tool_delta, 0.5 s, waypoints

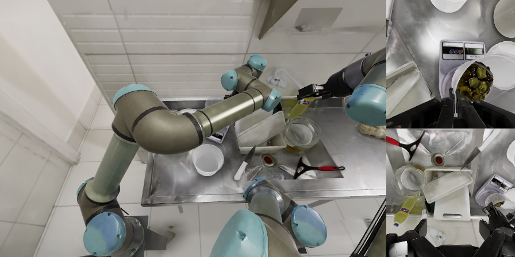R 429 400 443, -1 86 50, -100 2 -5, 88. L 210 661 620, -16 98 7, -89 -17 43, 4. Camera 828, 0 80 60, 100 0 0

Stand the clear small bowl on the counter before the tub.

L664531386500500500496
